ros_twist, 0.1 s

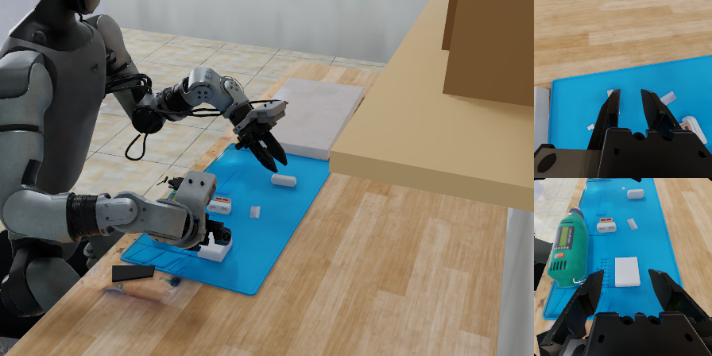R 265 -118 52, 18 75 -64, 97 -24 -2, 63. L 355 108 65, 65 -37 -67, -46 -89 4, 29. Camera 460 -918 648, -10 85 -51, 99 12 0

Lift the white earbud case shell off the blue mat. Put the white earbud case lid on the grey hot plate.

right_twist: {linear: {x: -0.010, y: -0.015, z: 0.000}, angular: {x: -0.02, y: 0.00, z: -0.03}}
right_gripper: {position: 0.063}
left_twist: {linear: {x: 0.021, y: 0.046, z: -0.032}, angular: {x: 0.03, y: -0.02, z: 0.62}}
left_gripper: {position: 0.031}
